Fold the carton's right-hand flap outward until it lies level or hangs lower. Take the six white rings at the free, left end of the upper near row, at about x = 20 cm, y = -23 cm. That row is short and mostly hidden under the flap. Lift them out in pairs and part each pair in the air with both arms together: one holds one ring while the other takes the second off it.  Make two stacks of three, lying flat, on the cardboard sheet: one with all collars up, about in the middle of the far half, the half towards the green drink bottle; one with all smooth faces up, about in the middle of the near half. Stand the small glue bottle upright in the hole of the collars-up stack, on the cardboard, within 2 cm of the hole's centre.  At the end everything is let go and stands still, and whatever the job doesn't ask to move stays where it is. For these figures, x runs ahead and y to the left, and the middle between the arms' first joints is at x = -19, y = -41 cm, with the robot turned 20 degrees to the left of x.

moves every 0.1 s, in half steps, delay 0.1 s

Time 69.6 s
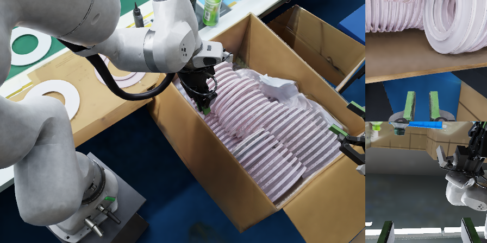C565 R592653324428500570431513429071e585563222 L518688344527591469559458431019e436551302

L592516480493506498500
L592514478493506498500
L592512475492508500500
L595510475490508498500
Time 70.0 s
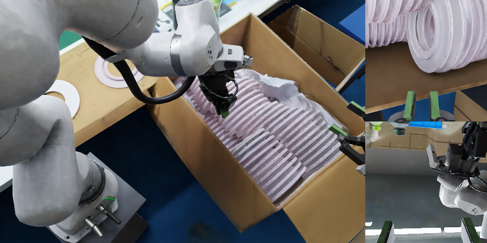C565 R592653324428500570431513429071e585563222 L533690341529590466556456430019e449553304

L590516475490506498500
L584524475492506497500
L563542473493506498500
L546552473493504501500
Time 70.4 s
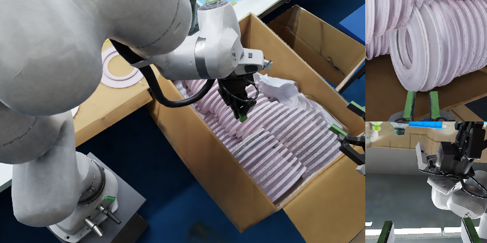C565 R592653324428500570431513429071e585563222 L544692338531588463553452430019e458556304

L529554475494504503500
L517538483
L514530486
L512524486
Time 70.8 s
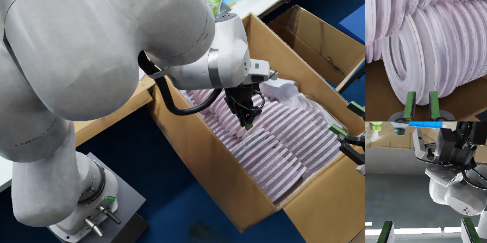C565 R592653324428500570431513429071e585563222 L549700335529587461552451430019e467559305

L512522486
L509522486
L509522489
L509520489
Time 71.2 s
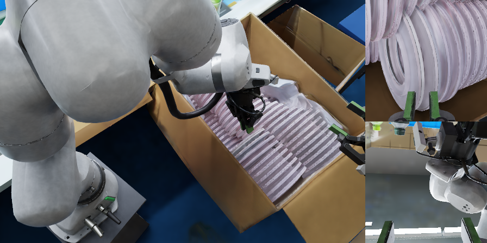C565 R592653324428500570431513429071e585563222 L550702334530587460552451430019e470561305

L510520490
L509520492
L507514493
L504510496
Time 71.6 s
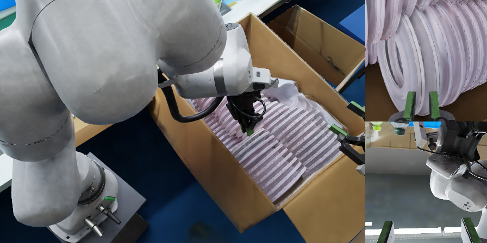C565 R592653324428500570431513429071e585563222 L551705333530587460552451430019e471562306

L504504496
L504502496
L504502496
L503502494
L501502496
hold
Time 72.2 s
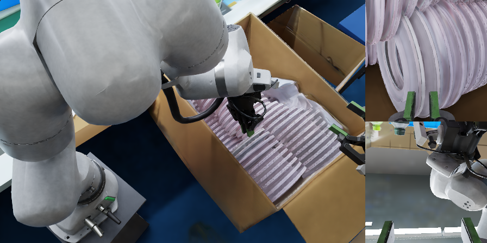C565 R592653324428500570431513429071e585563222 L551705332529587460552451430019e472562306

hold
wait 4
L501502501
L501508499
L503516497
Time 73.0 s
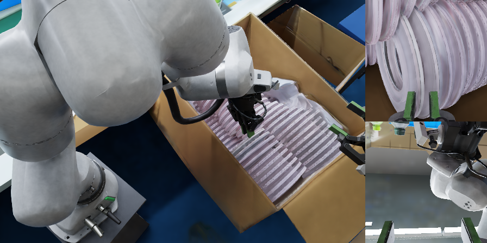C565 R592653324428500570431513429071e585563222 L551706332529587461552451430019e473563305

L503522494
L504528493
L506530492500502497500
L506530492
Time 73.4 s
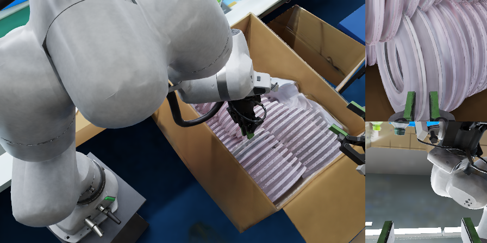C565 R592653324428500570431513429071e585563222 L551708332529587461553451431019e475564305

L506528492
L504524496504504501500
L503520497508504506500
L503514500520502514500
